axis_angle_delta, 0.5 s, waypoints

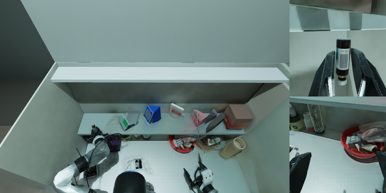R 164 -289 200, 90 34 -29, 34 -94 -4, 82. L 361 243 233, 82 49 -30, -51 86 1, 17. Camera -44 -37 990, 65 -1 -76, -1 -100 1

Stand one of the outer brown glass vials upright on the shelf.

right position: 0.0 0.0 0.0
left position: 0.6 0.5 0.1; rotation: 0.50 -0.74 0.44 1.9; gripper: 0.2
